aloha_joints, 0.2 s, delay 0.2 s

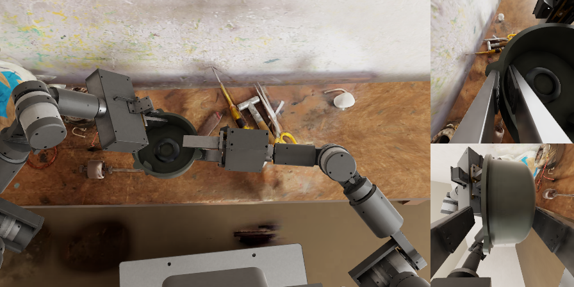R joints 121 -91 55 86 86 -46 -150, 392 22 271, 17 99 0, -1 0 -100, 74. L joints -140 -86 134 -96 -57 88 15, 464 86 277, 12 -62 -77, -98 -21 1, 9. Camera 76 0 1195, 33 -3 -94, -10 -100 0
[-2.449, -1.499, 2.344, -1.677, -0.991, 1.536, 0.259, 0.10, 2.109, -1.582, 0.955, 1.495, 1.508, -0.808, -2.613, 0.86]

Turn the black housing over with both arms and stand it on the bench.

[-2.454, -1.499, 2.338, -1.677, -0.995, 1.536, 0.260, 0.00, 2.094, -1.529, 0.982, 1.544, 1.527, -0.838, -2.596, 0.86]
